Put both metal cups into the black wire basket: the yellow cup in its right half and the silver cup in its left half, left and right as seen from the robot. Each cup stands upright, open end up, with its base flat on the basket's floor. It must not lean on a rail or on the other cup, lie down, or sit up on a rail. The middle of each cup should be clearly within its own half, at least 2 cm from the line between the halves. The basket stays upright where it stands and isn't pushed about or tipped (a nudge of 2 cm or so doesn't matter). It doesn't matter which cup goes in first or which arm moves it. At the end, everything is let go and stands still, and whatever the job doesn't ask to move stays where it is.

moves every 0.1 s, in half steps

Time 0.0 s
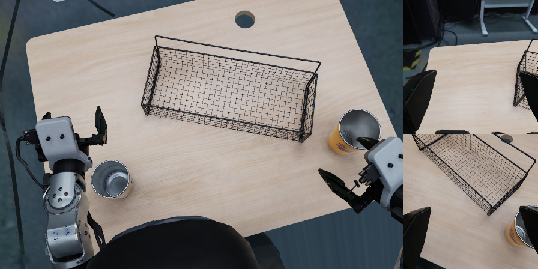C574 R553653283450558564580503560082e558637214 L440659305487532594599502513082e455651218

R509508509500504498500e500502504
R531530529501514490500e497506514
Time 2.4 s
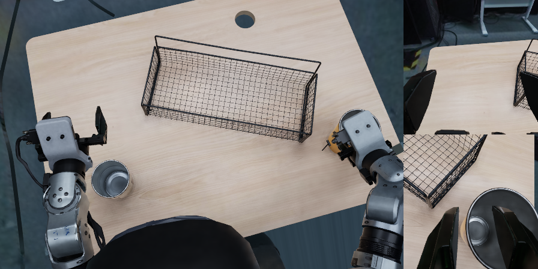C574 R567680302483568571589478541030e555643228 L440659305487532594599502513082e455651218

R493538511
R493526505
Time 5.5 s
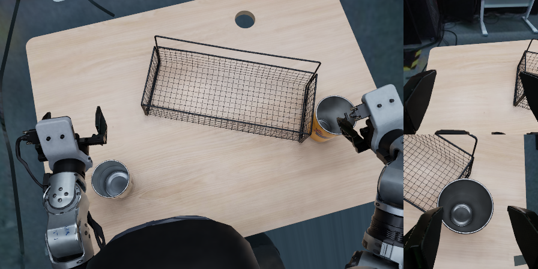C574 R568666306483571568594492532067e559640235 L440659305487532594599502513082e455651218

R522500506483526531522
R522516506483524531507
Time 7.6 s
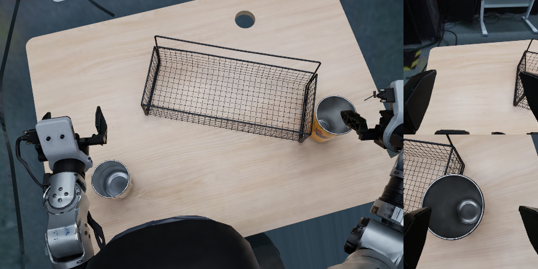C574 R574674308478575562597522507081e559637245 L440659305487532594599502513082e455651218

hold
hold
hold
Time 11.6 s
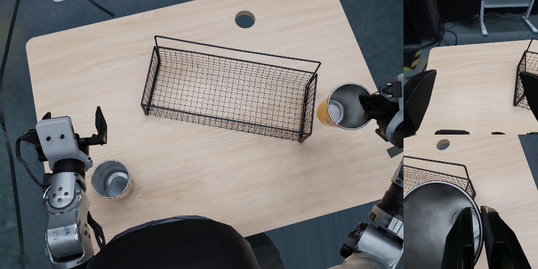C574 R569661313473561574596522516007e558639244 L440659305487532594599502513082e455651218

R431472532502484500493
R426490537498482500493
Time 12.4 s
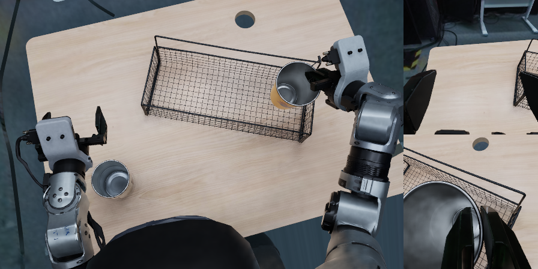C574 R546665326460567563591524532007e551636257 L440659305487532594599502513082e455651218

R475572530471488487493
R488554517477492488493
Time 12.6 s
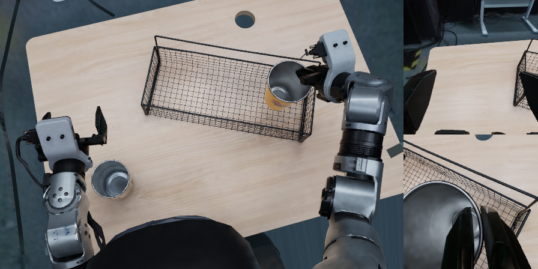C574 R544671329460572556591525533007e549633262 L440659305487532594599502513082e455651218

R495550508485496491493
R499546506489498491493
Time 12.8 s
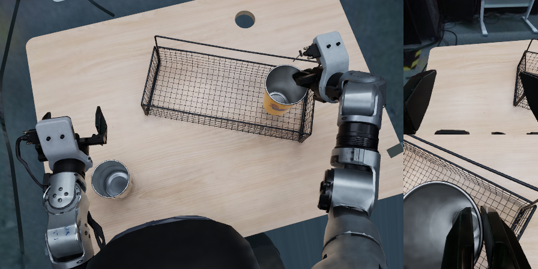C574 R544675329461576552591525532007e548631264 L440659305487532594599502513082e455651218

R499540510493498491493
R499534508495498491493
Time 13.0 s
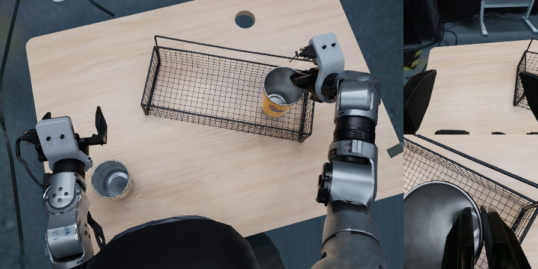C574 R543678329461577551591525532007e548630266 L440659305487532594599502513082e455651218

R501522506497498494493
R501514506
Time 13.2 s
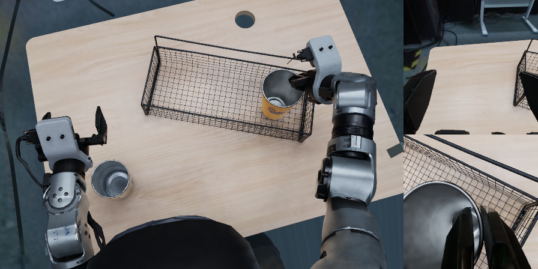C574 R543681329462578549592525531007e547628267 L440659305487532594599502513082e455651218

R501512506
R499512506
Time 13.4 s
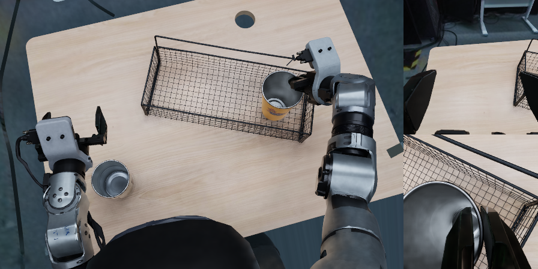C574 R543683329462579549592524531007e547627268 L440659305487532594599502513082e455651218

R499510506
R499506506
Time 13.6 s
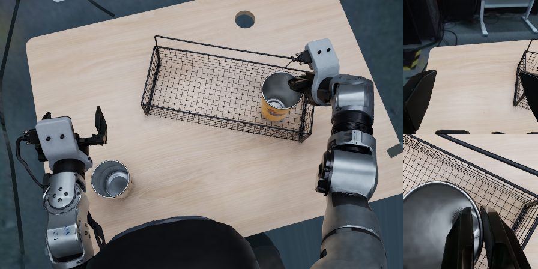C574 R543684329462579549592524531007e547626269 L440659305487532594599502513082e455651218

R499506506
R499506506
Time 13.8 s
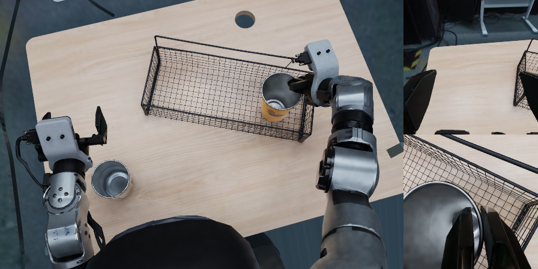C574 R543685329463579549592524531007e547625270 L440659305487532594599502513082e455651218

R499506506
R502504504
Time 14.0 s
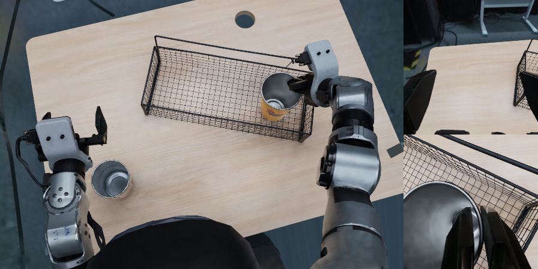C574 R543685329462578550592524532007e547624271 L440659305487532594599502513082e455651218

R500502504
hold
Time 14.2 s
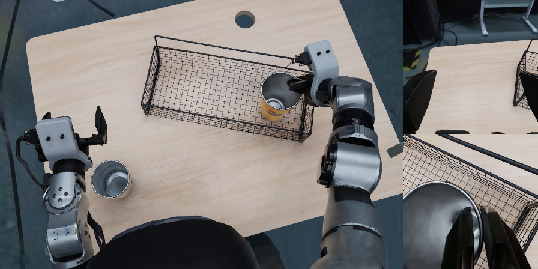C574 R543685330462578550592524532007e547623271 L440659305487532594599502513082e455651218

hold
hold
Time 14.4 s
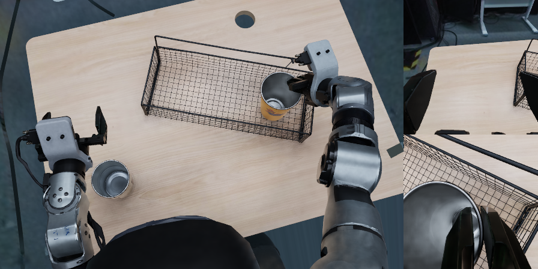C574 R543685330462578550592524532007e547623271 L440659305487532594599502513082e455651218

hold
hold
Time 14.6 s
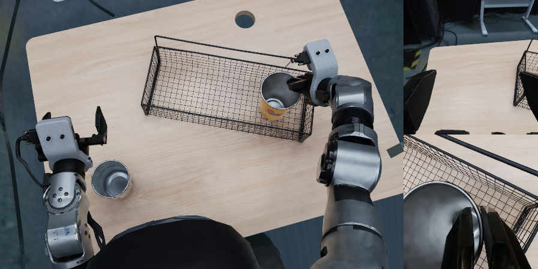C574 R543685330462578550592524532007e547623271 L440659305487532594599502513082e455651218

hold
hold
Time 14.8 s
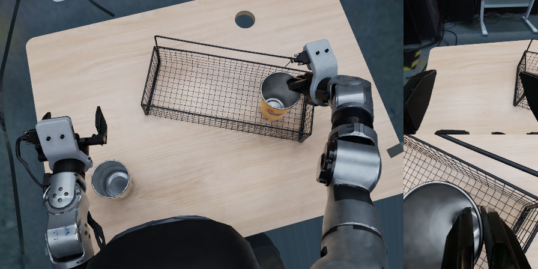C574 R543685330463578550592523532007e547623271 L440659305487532594599502513082e455651218

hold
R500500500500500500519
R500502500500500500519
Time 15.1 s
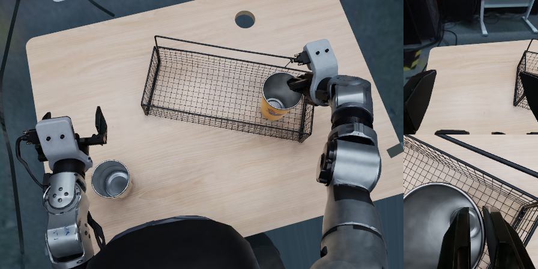C574 R544685330464579550592522532017e546623271 L440659305487532594599502513082e455651218

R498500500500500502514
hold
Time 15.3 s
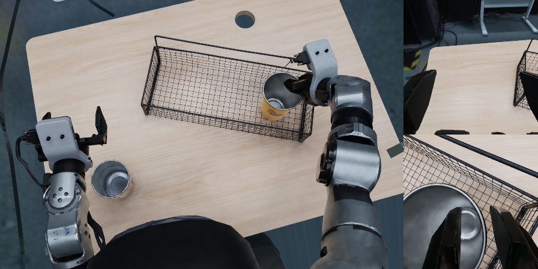C574 R544685330464579550592522532025e546623271 L440659305487532594599502513082e455651218

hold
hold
